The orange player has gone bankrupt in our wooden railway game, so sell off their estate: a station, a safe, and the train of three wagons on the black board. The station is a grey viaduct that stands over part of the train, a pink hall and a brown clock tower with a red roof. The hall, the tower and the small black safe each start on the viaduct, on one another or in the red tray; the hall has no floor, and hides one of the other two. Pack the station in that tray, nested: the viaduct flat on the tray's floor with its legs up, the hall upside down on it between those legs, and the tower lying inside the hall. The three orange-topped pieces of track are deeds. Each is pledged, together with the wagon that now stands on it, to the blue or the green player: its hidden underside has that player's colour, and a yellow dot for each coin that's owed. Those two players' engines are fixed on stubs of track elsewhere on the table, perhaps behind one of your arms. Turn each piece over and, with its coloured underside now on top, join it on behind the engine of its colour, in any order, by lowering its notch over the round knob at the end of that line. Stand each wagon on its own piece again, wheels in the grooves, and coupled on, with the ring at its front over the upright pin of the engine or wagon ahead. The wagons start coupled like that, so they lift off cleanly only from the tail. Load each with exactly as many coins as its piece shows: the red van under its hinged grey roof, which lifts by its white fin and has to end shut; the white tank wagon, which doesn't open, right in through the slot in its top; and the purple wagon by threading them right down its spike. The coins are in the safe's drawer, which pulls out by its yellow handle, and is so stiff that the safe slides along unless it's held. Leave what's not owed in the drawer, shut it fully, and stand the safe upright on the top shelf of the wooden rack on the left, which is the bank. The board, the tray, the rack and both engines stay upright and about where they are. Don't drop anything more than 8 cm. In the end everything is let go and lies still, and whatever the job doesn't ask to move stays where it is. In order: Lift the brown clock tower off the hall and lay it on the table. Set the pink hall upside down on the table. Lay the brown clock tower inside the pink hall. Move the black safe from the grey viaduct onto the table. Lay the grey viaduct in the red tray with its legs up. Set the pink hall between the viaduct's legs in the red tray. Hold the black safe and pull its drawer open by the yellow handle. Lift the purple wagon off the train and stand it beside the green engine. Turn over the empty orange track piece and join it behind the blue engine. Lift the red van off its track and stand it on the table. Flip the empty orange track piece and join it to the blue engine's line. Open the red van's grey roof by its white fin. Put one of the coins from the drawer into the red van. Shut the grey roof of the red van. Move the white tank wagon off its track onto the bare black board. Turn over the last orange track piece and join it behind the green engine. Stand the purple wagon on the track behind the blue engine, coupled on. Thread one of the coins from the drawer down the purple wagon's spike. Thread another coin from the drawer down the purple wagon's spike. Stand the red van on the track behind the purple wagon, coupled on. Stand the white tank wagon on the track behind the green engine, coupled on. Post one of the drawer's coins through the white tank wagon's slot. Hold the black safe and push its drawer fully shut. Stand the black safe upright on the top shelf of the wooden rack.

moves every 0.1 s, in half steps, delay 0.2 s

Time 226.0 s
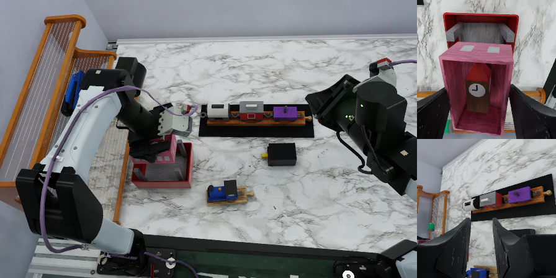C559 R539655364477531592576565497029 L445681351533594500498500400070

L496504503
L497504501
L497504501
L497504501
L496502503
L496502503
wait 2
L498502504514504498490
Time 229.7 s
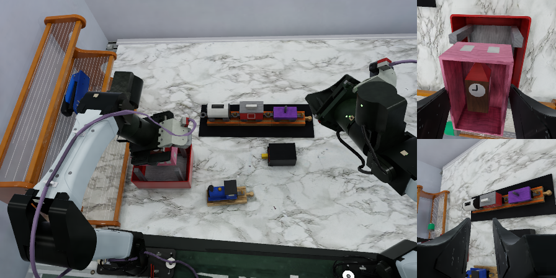C559 R539655364477531592576565497029 L444686351535592514497516401070

L500512504
L501512503
L499514502
L501514503
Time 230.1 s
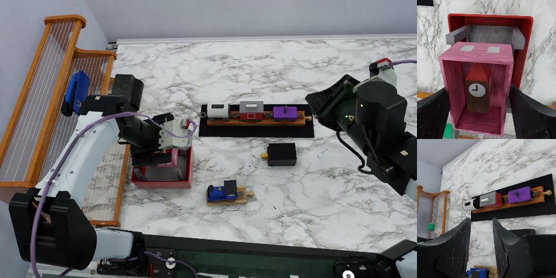C559 R539655364477531592576565497029 L444689351535592514498516401069

L501512503
L501506503
hold
hold
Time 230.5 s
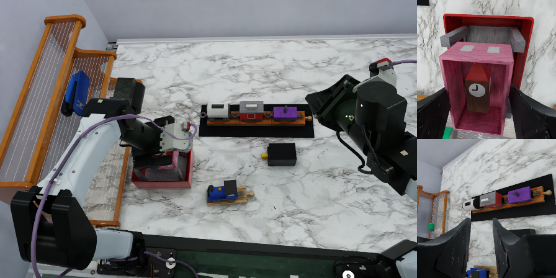C559 R539655364477531592576565497029 L444691351535592514498516401069

L503498499500502500490
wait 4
L503514499
L504532500499506502490
L502546501
L503550504
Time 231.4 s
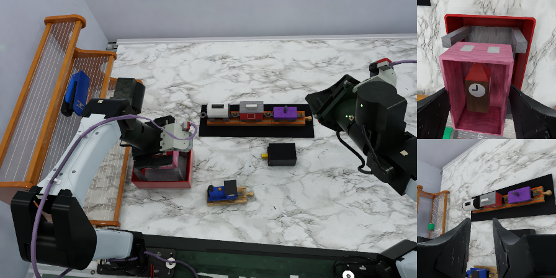C559 R539655364477531592576565497029 L444692351535592514498516401069

L503548508
L502548510
L499548511502502501490
L497546510
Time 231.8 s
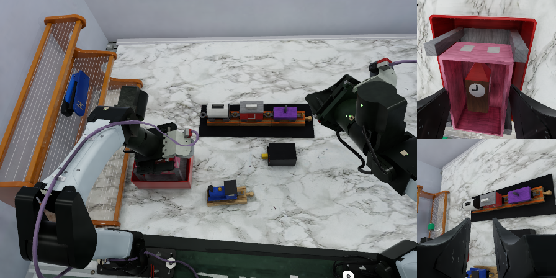C559 R539655364477531592576565497029 L444699351535593513498515401069

L497536510
L499530511
L499526511
L500524509
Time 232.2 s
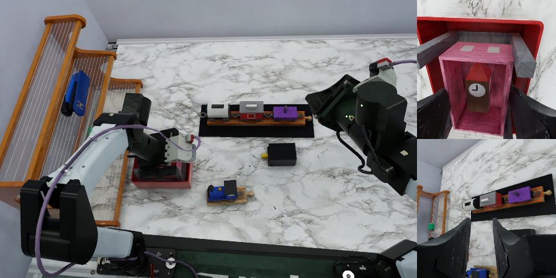C559 R539655364477531592576565497029 L444704351535593513498515401069

L500526504
L500524504
L498526504
L498520504
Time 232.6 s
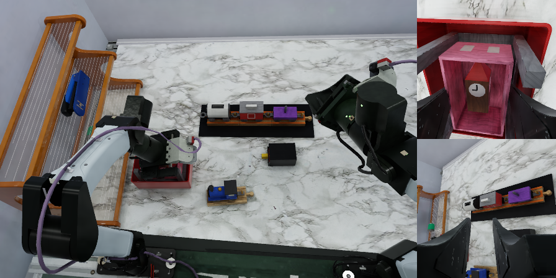C559 R539655364477531592576565497029 L444707351535593514498516401069

L498516504
L501506503
L501502503500500500490
hold
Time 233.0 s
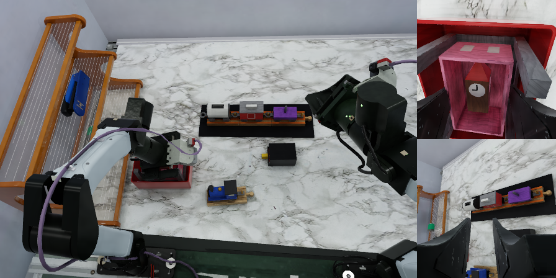C559 R539655364477531592576565497029 L444708352535592514498516401069

hold
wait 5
L500502500500500500514
L500502500500500500508
L500500500500500500508
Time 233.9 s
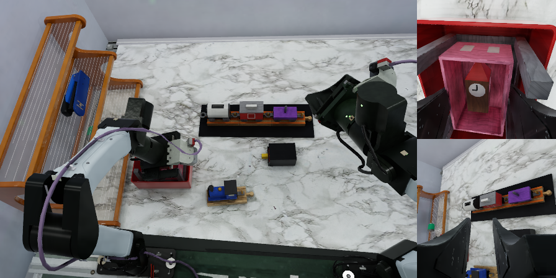C559 R539655364477531592576565497029 L444708351535593514498515401069

hold
hold
hold
hold
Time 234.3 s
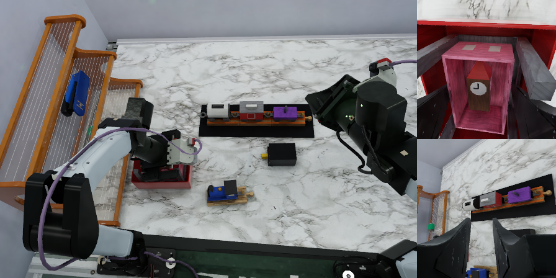C559 R539655364477531592576565497029 L444708352535592514498516401077

R498522504495490484500 L500478500500502500500
R497542510489480468500 L499454502502504501500
R496562507484464452508 L499428502
R496568503481454444508 L500406504
R497568492483442440510 L499392497
R497568483486432439505 L499388493
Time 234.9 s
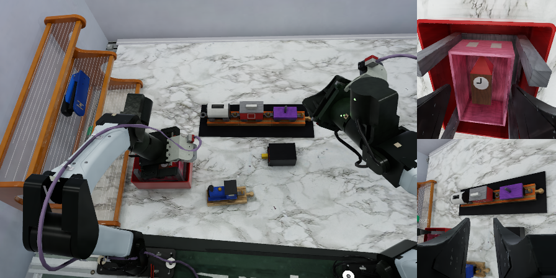C559 R539663366473543586586551502036 L444702353535592514498516401077

R498572477487426442511 L517402497498500495495
R500572473487424446508 L534420499494500490495
R500572469489418454511 L563466509491498482487
R501570467489412459506 L586504521491498478490
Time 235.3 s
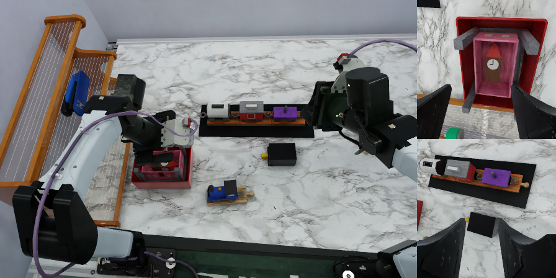C559 R539674365463558572593528525048 L446687356537591517498520402073

R501566462493410470511 L609530528489498472487
R500562460494406477507 L625530541497496467494
R496556455501404489510 L630526539497496465487
R493552456503402499506 L630522534498496463491
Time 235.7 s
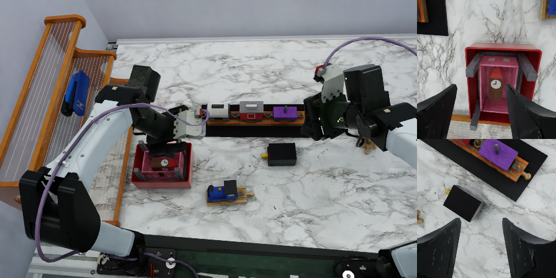C559 R541685361451570551581515557059 L460690358546588511497514401058

R488544456508406511513 L625522523496496464484
R485534459512410521509 L622522515493498465490
R480526463523414539508 L629522502488500465488
R480520468531414554500 L640522494488504462494
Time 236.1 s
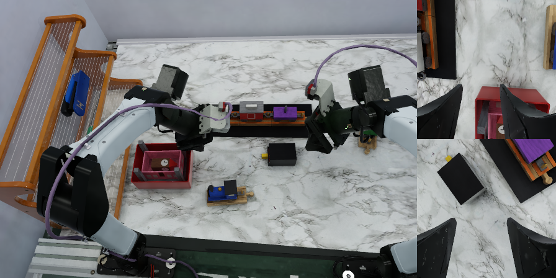C559 R543695357435571528552514584073 L478694361559581508498512401040

R476518477541426565500 L649528479481506461500
R471518481548438573500 L656532466480508461500
R451516482538458557500 L627540479486504470500
R435520478523474539500 L595544494495498479500
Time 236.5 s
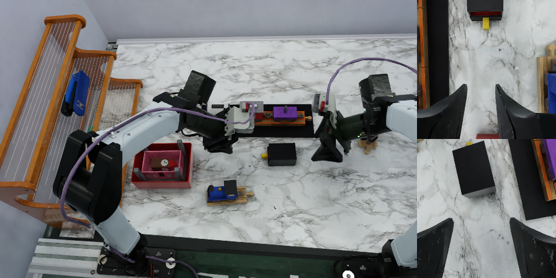C559 R545702357415552512519508598074 L498700358570572499495503400035

R440510477511484523500 L554526509502494487500
R454498484504490518500 L530508515504494491500
R477482493502496514500 L515492514504494493500
R487478491499498515500 L509488509503496495500
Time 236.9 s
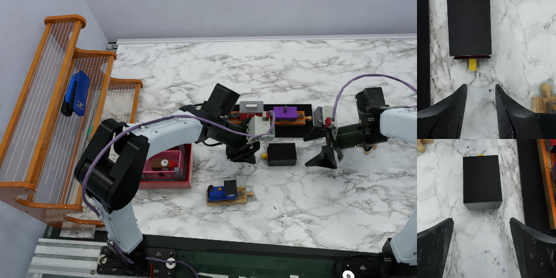C559 R538705356409541509507496600074 L508707356574567495494499400035

R488480485495498513500 L506490505
R488482480494496513500 L506492505
R488484479492498512500 L506492505
R489484477492498512500 L506492505
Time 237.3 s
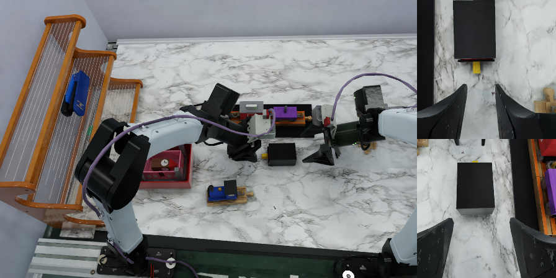C559 R538705358409539510508492599074 L509706356575566496495500400035

R489484477492498512500 L506492505
R489486477490496511500 L506492505
R490486475489496512500 L504492504
R490486475489496512500 L504494502
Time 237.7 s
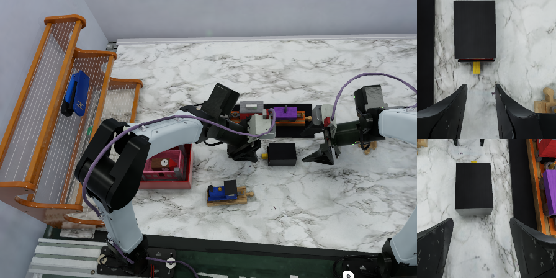C559 R538704358409539510508491599074 L509706357575566497496500400035

R490486475490498511500 L502494501
R489486477490498511500 L502496501
R489488477490498511500 L500496500
R489486477490498511500 L500496500
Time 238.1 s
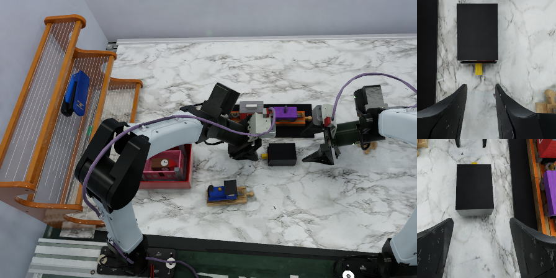C559 R538704358408539510508492599074 L509706357575566497496500400035

R490488475490498511500 L501496498
R490488475490498511500 L503496499
R490488475490498511500 L500496500
R490488475488498510500
R491488473488498510500
R491488473488498510500
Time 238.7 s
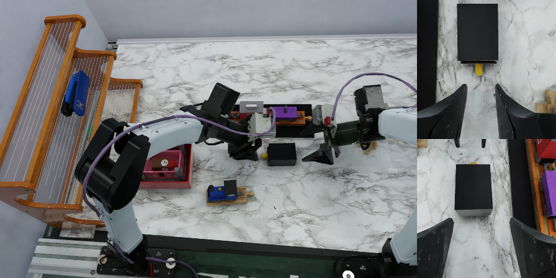C559 R538704359408538511508491599074 L509706357576565497496500400035

R491488473488498510500
R472506475486496506500 L510512503
R457522474482496504500 L516526504502496501500
R454526475483494503500 L518530505
R454534479487496504500 L517538502
R463536488489500504500 L513540506500494504500
R469538491489500504500 L512538508502494505500
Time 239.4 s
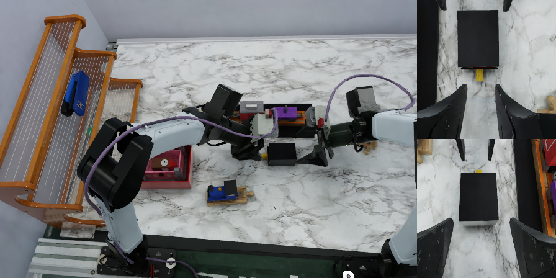C559 R532706357408537507505494600074 L512707357577564497496501400035

R475528492492500503500 L505532507502494505500
R486518493493500501500 L506530505502494505500
R494514490493500501500 L505530507502494505500
R496512487491500500500 L508532506502496505500
